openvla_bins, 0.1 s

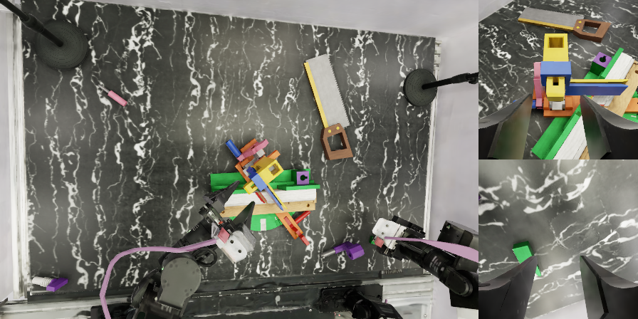R 407 195 750, -35 -27 90, 44 -89 -10, 47. L 8 75 555, 74 -62 26, 59 78 18, 50. Camera 723, 18 6 -98

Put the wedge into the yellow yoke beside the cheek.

129 132 129 127 129 123 131 128 128 128 128 128 128 144
